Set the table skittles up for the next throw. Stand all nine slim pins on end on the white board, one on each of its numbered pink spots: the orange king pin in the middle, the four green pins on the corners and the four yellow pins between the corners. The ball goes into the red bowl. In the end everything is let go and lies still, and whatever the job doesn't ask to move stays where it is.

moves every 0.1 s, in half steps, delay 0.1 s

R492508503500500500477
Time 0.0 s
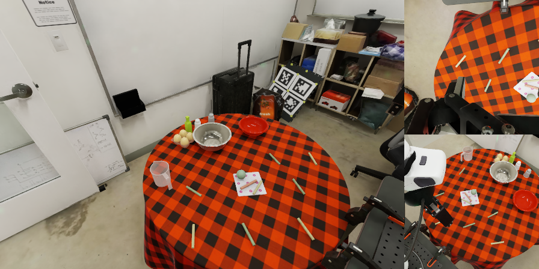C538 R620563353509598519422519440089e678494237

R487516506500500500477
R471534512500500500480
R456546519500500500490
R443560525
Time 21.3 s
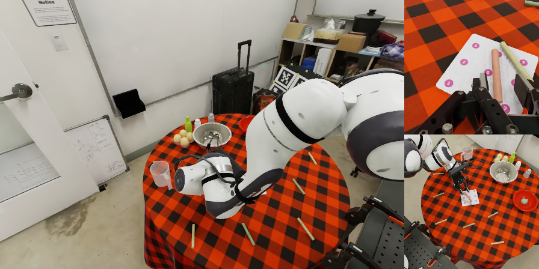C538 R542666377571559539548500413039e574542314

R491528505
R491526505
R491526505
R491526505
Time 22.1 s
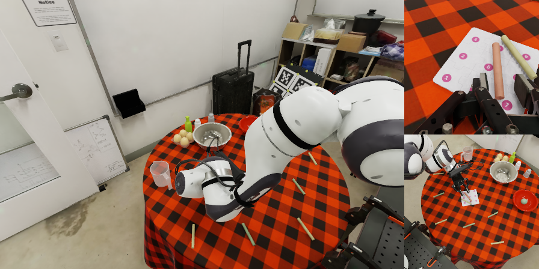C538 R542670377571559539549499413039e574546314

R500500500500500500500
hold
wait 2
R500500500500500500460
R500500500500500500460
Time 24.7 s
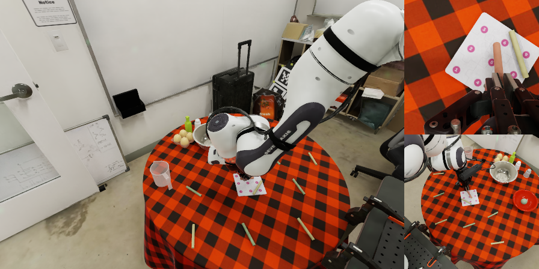C538 R540657379533593515557493418010e596514328

R510450497465486548490
R508450501467486547490
R509452505467488547490
R507454509469488547490
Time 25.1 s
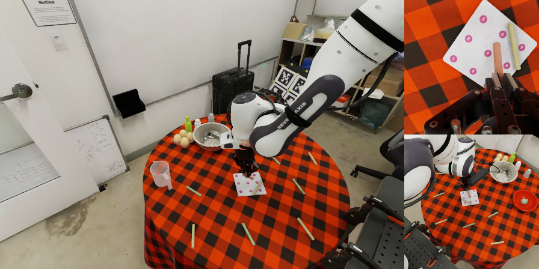C538 R542653378511599497562490423010e610508336

R510458515469488549490
R509462519471488549490
R509470523471488551490
R506480527471488551490
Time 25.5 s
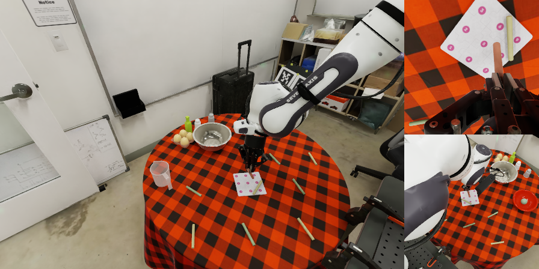C538 R545648379491597479568491427010e625507343

R506490527469488551490
R504496528467488551490
R494508525472490545490
R481516523479494537490
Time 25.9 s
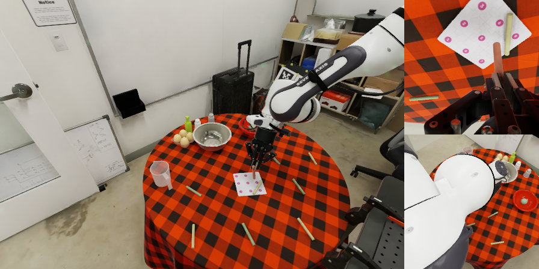C538 R549647381473589463572494431010e640513351

R474516518486496528490
R470510513493496521490
R471504512498496514490
R478500517499498510490
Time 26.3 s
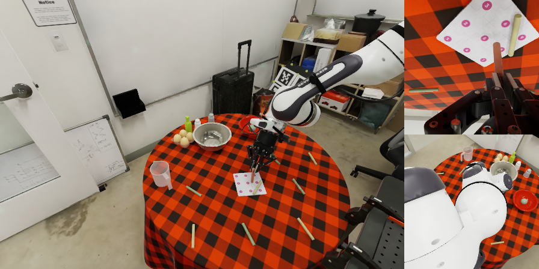C538 R549652381464582456574496433010e646521356

R485500522501498508490
R489502524503498508490
R489504524503498508490
R491506524503498508490
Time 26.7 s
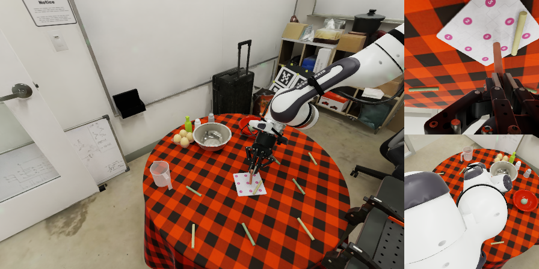C538 R547653380463581455574496433010e646523357

R492506525505498507490
R492504525505498505490
R494502527505498505490
R494500527505498505490
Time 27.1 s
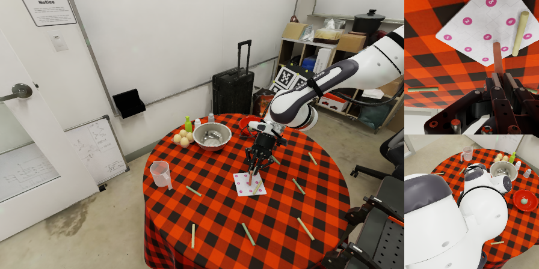C538 R547654380462581454574496433010e646525358

R494498527507498505490
R496498527507498505490
R496498527507498505490
R495498523505498503490
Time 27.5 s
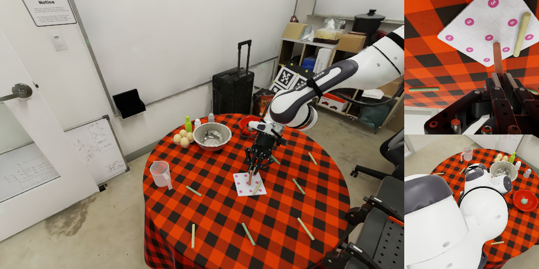C538 R547654380462581455574497433010e646525358

R496500517
R497502508
hold
hold
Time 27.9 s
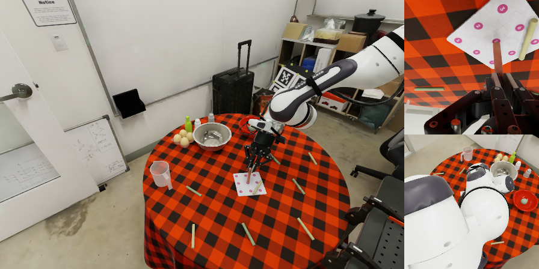C538 R546654383461581456575500433010e646526358

hold
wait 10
R500502500
R498504502
R498506502
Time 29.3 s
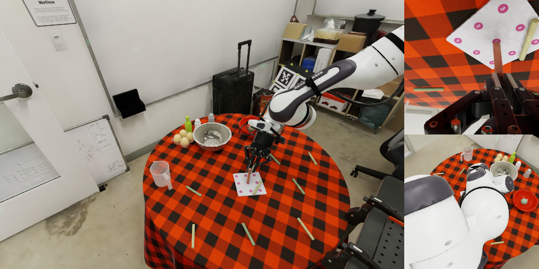C538 R546654383461581456575499434010e645526358

R498506502
R496506503
R496504501
R496504501500500500530
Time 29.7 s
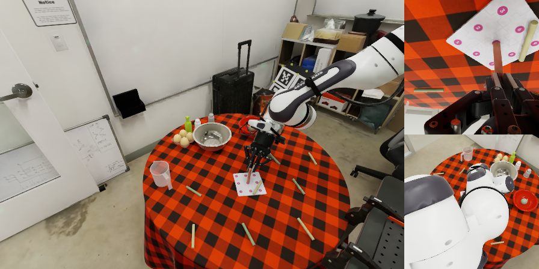C538 R546654383461581456575499434010e645526358

R496504501500500500530
R496504501500500500529
R496504501500500500519
R498492500500500502510
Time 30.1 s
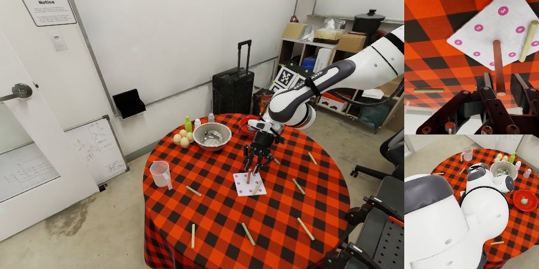C538 R546655384462581456575499434034e645526358

R502480502
R506458497504500497500
R509436493509500495500
R516430484520500483500
